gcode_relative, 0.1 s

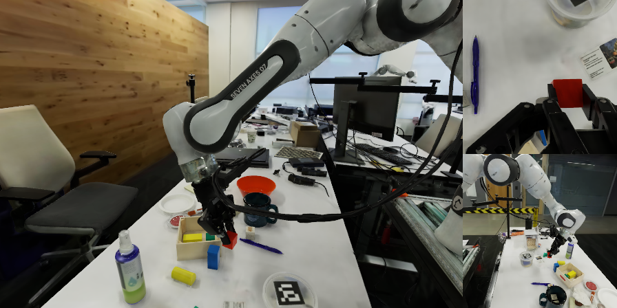R 576 124 135, -43 9 -90, 21 98 0, 30. Camera 451 578 523, 25 -91 -33, -96 -26 1

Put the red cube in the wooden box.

G91 G1 X16.3 Y-10.4 Z-0.5 A0.0 B0.2 C-7.8 S0.0
